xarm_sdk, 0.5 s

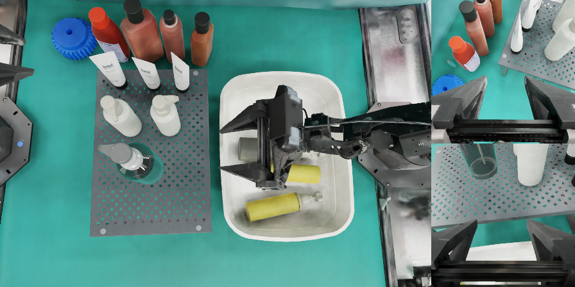R -39 -55 170, -1 87 -50, 99 -5 -11, 64. L 80 261 278, 26 -68 -68, -93 -36 0, 46. Camera -127 -8 691, 18 -5 -98, 0 -100 5
right.set_servo_cartesian([-38.6, -55.4, 170.5, -167.7, -59.2, 76.3])
right.set_gripper_position(834)
left.set_servo_cartesian([80.3, 260.7, 277.9, 179.9, -47.1, -68.8])
left.set_gripper_position(601)

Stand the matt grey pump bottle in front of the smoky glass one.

right.set_servo_cartesian([-8.8, -108.5, 145.9, -163.2, -44.6, 75.5])
right.set_gripper_position(850)
left.set_servo_cartesian([80.5, 260.8, 278.1, 180.0, -47.1, -68.9])
left.set_gripper_position(605)
